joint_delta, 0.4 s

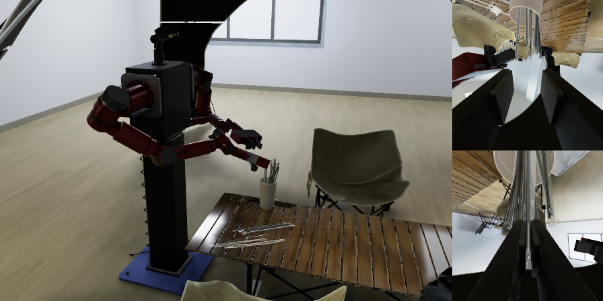R joints 139 -117 44 41 40 -34 -22, 506 83 251, 41 77 -49, -88 47 1, 4. L joints -71 -66 134 -119 33 14 133, 425 218 286, 75 -63 -21, 61 78 -16, 31. Camera 952 -1674 976, -32 88 -34, 94 34 0

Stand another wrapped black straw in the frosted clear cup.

R496500501486514508485510 L500500500500500500500499
